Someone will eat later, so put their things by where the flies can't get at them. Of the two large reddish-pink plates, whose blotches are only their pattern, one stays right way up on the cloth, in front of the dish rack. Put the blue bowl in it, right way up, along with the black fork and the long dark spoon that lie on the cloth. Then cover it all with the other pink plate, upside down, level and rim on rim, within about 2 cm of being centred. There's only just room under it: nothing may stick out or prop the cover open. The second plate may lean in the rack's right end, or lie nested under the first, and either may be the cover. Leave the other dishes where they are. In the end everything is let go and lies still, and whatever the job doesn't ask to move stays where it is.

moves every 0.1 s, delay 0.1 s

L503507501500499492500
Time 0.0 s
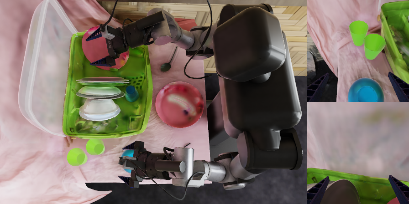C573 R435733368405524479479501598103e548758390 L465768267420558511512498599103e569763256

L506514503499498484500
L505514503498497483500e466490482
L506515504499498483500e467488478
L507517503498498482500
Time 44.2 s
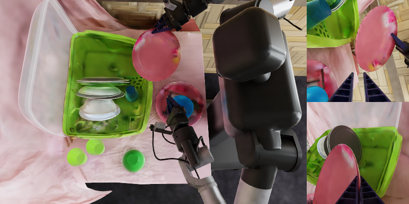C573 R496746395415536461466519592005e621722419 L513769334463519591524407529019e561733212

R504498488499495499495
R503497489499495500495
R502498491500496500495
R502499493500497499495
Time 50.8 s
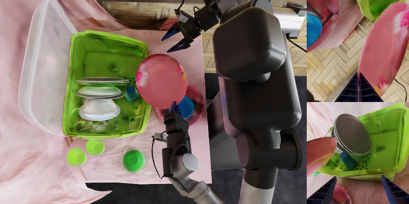C573 R511761387414535463477539589079e633724396 L520764326497536593429433523003e566737213

R515524493492504492500 L504492490503505483497e492502503
R515521490489502491500e505487505 L503492490503505483497e493503504
R516519488486501490500e503486513 L503491491503504483497
R516519487485500490500 L503491490503504483497
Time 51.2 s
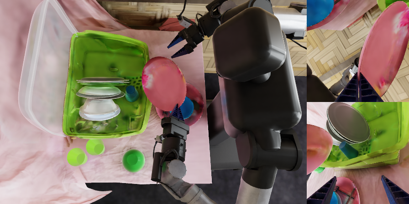C573 R517770383418540460486555582079e634721394 L523760322513530594416453527003e562737214

R515518485485500490500 L504491490503504483497
R515516485485500489500 L503492491502503482497
R514515485484500490500 L503494492502503482497
R514516485484499490500 L502496493502501482497
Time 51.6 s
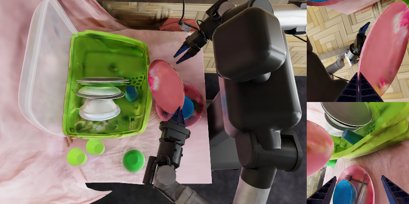C573 R524777377424541450496574567079e634720398 L525756319525522594408475530003e560737215

R515517485484499490500 L500497493501500482497
R514516485485500490500 L500498493500500482497
R514516485485500490500 L500499493500499481497
R514516485484499490500 L500500493500498481497
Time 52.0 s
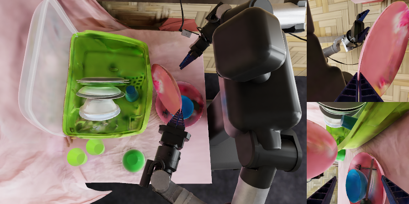C573 R530783370430539440508587548079e632722400 L525754316529513595404501529003e559737215

R515516485484500490500 L500500492500498481497
R514516485485500490500 L500500492500499481497
R514516485485500490500 L500501492500499481497
R508509492491499494500 L500500492500499481497
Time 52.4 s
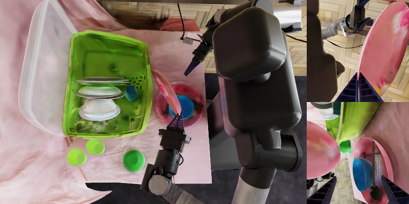C573 R535790364435534432521594527079e630726401 L525754313529504595408527527003e560737215

R503503498497499498500 L500500492500498481497
L500500492500498482497e508503500
L501501492500499482497e508503500
L499499493500499482497
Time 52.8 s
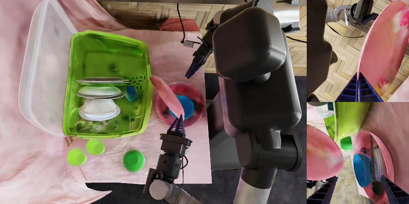C573 R536790364436533430523594524079e629727402 L525753310527496596418551525003e562737214

L500500493500499481497
L501503495500499481497
L501505498499500481497
L500507502499501481497
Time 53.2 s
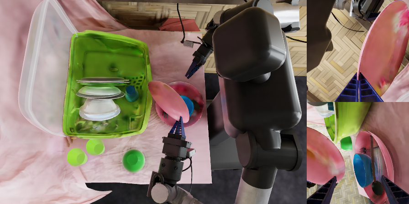C573 R536790364436533430523594524079e629727402 L525754309525489596435572525003e563738215

L499510505499502482497
R498501498 L499511508499503482497
R496502496 L499511508499504481497
R494503494 L500512508499504481497
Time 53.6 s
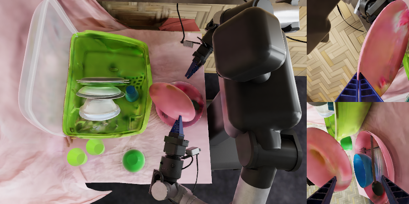C573 R535791363436533430523594525079e628728402 L525758312525484596459587525003e561740217

R493503493 L500512508499503482497
R493503492 L500512508499503482497
R493503491 L499511508499504482497
R492503491 L499511508499504482497
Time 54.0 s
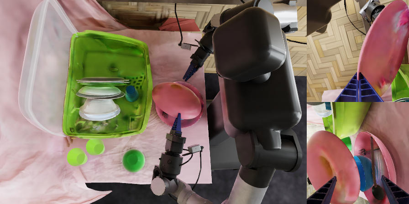C573 R533793360437534430523594525079e627730402 L525763315524479595485596525003e559744221

R492502492 L499512508499503483497e499512513
R495501495 L500512507500502488497e501512513
R498500498 L500510505500501493497
L500509503499501495497
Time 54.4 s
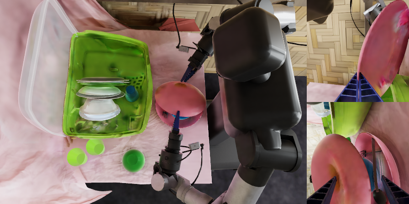C573 R531793358437533430522594525079e626731402 L525768318523476594504597524003e558747226

L500504502
L501504502
L501505502
L501506502
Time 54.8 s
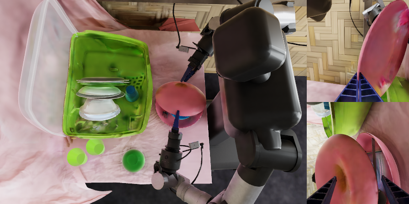C573 R531793358437533430523594525079e626731402 L525770320523475594506597524003e557748227

L501505502
L501506503
L501504502
hold
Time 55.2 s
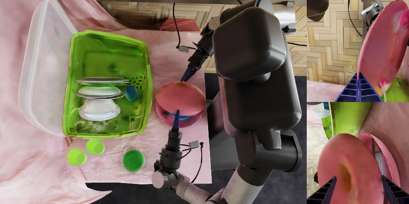C573 R531793358436534431523594525079e626731402 L525771320523475594506597524003e557749229

hold
hold
hold
L500513495493500501509
L498525489486500503500
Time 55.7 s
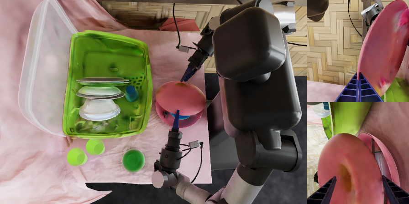C573 R531794358436534431523594525080e626731402 L525773320523478595505598521004e557748228

L498531487482500504500
L498530489483500504509
L498529490484500504509
L498528490485500503509
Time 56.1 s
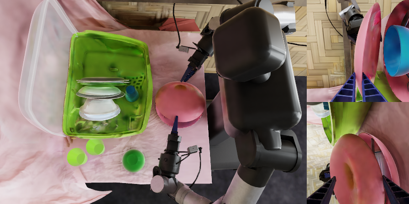C573 R531793358436534430523594525080e626731402 L524785315524503597499600497015e556744223

L499517494491500502509
L499515495492500502509
L499517495491500502500
L499513496493500501509
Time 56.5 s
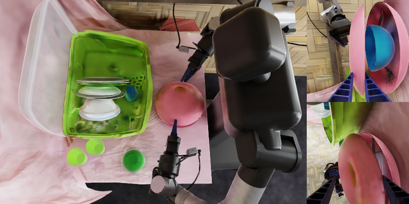C573 R531793358436533430523594525080e626731402 L523792313523517596496599484021e555741220

L500511497494500501500
L500510497494500502509
L500508497495500501500
L500506498496500501509
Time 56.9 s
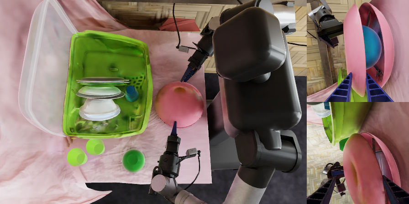C573 R531793358436533430522594524080e626731402 L523796312523524594495597476024e555739219

L499507498496500501500
L499506498497500501500
L499506498497500501500
L500505498497500501509
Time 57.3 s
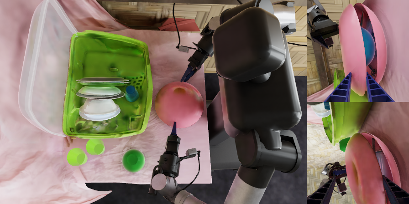C573 R531793358436533430522594525080e626731402 L523799311523529593493596472026e554739218

L500502499
hold
hold
hold
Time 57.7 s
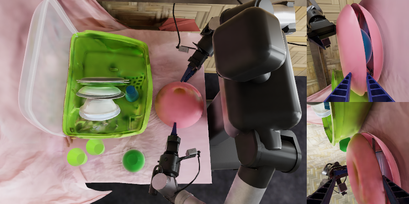C573 R531793358436533430522594525080e626731402 L523800311523531592493595470026e554738218

L500498500500500500514
L500496501500500500508
L500497501
hold
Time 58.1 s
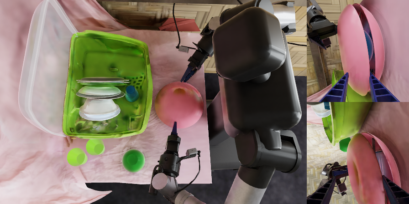C573 R531793358436533430522594525080e626731402 L523799312523531592493595470035e554738218

R503501512 L496501486
R506502524 L492502471
R507505531 L488504463
R504504519 L492503478
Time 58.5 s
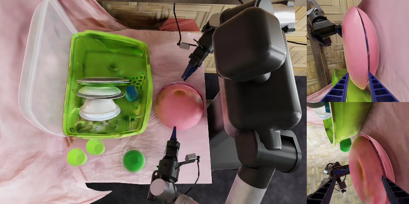C573 R533793365436533430522595524080e626731403 L521800302524530592492595471035e554736216

R506502508501501500507 L494494486499499500522
R510500504501500500507 L495484487500499500522
R512501505501500500513 L495482486500500500536
R510500504500500500509 L497485489501500500525
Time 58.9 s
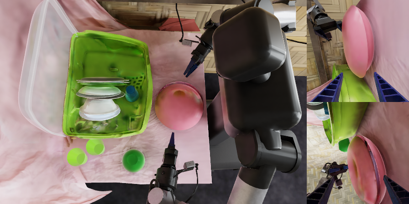C573 R536794367436533430522594525090e627729403 L520796297523531592493595469066e555733214

R508501504500501499505 L496488491501500500514
R504501503 L498493494
R504500502501500500508 L498494495500500500524
R504500502501500500508 L498493495500500500523
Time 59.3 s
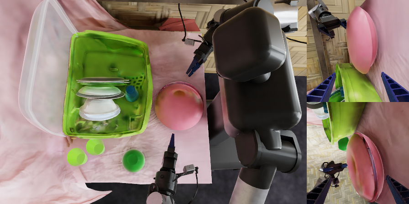C573 R538794368436533431523594525098e628728403 L519792294523531592493595470089e555731212

R504500502500500500505 L498493496500499501513
R503500502 L498494496
R503501503 L498495496
R504500503 L498494496
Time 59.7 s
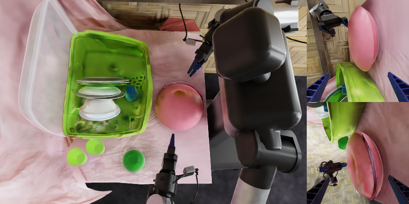C573 R540794368436533430523594524102e628728402 L518790292522531592493595470102e555729211

R504500502 L499494496
R502501502 L499496497
L499498499
hold
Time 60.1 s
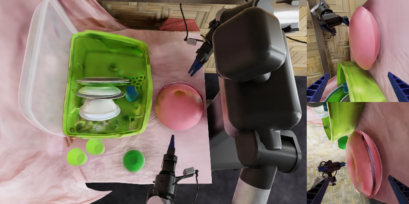C573 R541794368436533430523594524102e629727402 L518789291522531592493595470102e555728210

hold
hold
hold
hold
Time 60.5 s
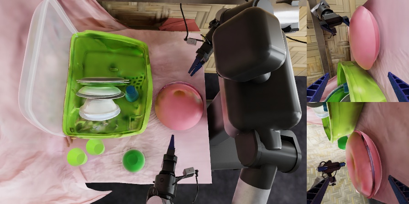C573 R541794369436533431523594525102e629727402 L518789291522531592493595470102e555728210

hold
hold
hold
hold
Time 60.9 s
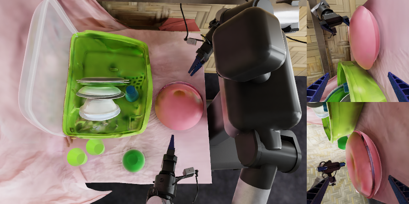C573 R541794369436533431523594525102e629727402 L518789291522531592493595470102e555728210

hold
hold
hold
hold
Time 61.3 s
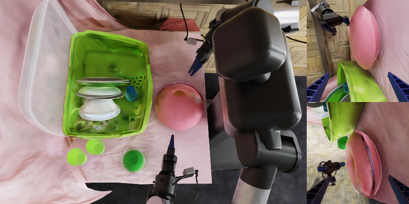C573 R541794369436533431523594525102e629727402 L518789291522531592493595470102e555728210

done
